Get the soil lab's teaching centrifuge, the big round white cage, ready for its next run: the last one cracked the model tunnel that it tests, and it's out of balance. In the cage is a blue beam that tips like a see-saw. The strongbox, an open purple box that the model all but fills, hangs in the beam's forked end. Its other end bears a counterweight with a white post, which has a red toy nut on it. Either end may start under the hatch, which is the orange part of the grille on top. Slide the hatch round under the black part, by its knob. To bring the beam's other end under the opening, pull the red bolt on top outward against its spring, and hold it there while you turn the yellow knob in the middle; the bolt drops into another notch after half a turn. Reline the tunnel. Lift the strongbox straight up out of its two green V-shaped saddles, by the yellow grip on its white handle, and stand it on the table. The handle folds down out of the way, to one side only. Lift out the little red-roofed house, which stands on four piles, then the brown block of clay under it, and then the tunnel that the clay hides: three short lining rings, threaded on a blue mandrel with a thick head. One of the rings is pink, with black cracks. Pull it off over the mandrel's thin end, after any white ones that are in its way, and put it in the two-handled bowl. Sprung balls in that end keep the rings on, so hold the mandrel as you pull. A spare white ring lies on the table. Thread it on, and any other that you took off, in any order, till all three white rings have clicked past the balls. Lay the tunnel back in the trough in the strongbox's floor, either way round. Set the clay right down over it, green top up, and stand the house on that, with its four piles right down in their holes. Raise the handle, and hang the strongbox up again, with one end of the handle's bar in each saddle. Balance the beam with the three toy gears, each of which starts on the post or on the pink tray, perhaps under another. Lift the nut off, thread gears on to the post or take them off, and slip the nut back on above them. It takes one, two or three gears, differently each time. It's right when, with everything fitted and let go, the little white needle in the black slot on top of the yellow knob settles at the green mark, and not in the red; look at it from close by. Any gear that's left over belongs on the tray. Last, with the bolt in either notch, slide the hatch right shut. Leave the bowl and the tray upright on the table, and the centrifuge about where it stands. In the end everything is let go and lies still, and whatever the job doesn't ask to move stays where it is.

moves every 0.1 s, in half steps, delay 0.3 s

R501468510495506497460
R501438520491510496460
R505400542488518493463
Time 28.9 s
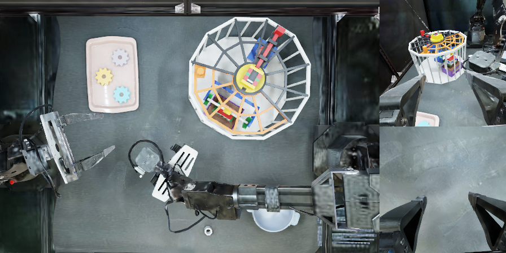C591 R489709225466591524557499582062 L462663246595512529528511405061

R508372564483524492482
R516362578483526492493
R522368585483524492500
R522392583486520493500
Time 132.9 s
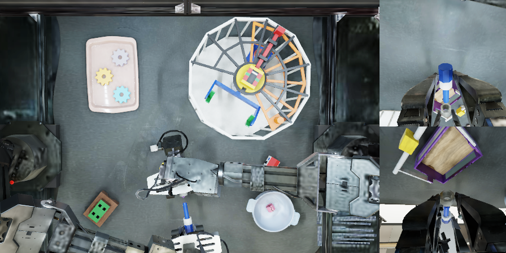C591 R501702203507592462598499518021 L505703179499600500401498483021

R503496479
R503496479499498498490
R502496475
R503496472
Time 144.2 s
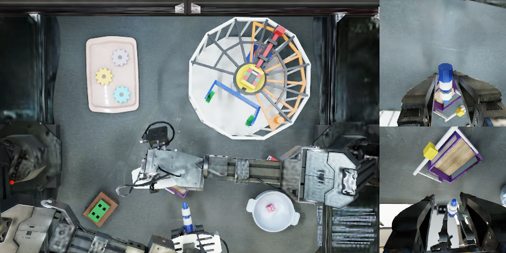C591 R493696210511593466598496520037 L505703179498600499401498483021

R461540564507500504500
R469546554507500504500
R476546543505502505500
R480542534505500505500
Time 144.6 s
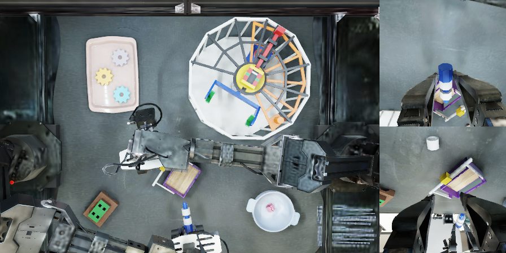C591 R485699222508595470598497519037 L505703179498600499401498483021

R482536527
R486530526
R490524523502502501500
R493514520
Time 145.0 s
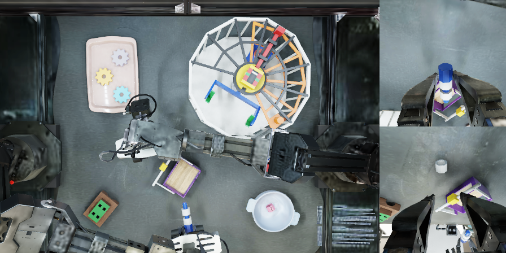C591 R481707228507596473598499519037 L505703179498600499401498483021

R495512514
R495514512
R497518513
R497518513
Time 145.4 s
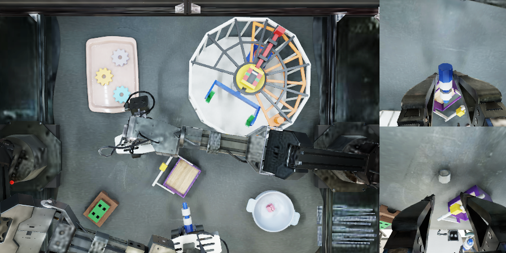C591 R480710230506596474598499519037 L505703179498600499401498483021

R497518513502500501500
R499516513
R503510512
R504510509
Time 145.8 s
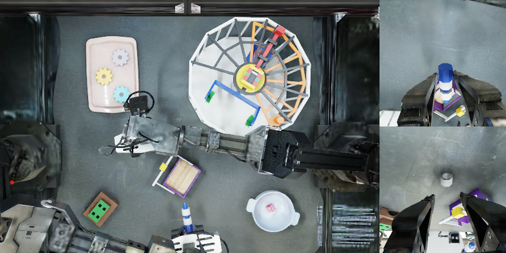C591 R479712230505596474598500519037 L505703179498600499401498483021

R504506509
R503502510
R503502510
R502504508
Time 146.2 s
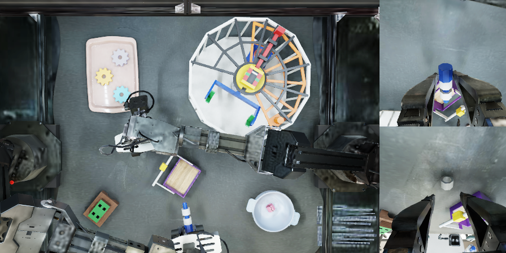C591 R479714230505597474598500519037 L505703179498600499401498483021

R501502504
R499500504
hold
hold
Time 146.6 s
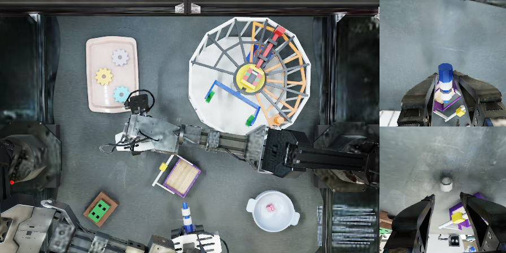C591 R479714231505597475598500519037 L505703179498600499401498483021

hold
R499514498500498500500
R498522499
R499528498500496500500
R501528498
R503526497501496498500
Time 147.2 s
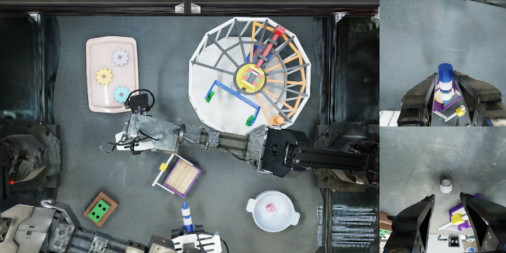C591 R479715231505597475598500519037 L505703179498600499401498483021

R503520497
R503518497
R501518496
R501520496
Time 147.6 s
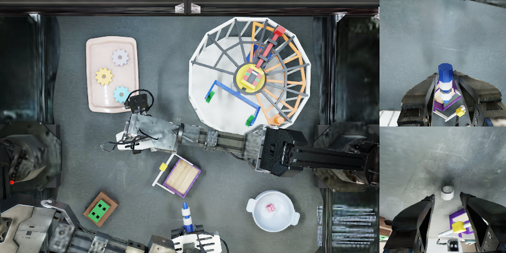C591 R479719232506597475598500521037 L505703179498600499401498483021

R503518495
R503512495
R503508495
R503506495
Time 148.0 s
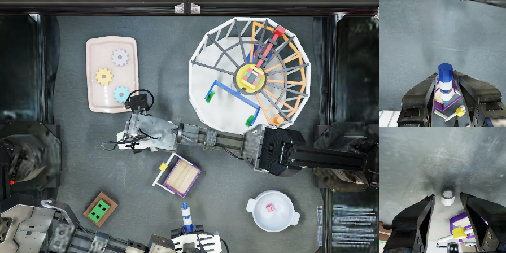C591 R479721232506597475598500521037 L505703179498600499401498483021

R503506495
R503502497
hold
hold
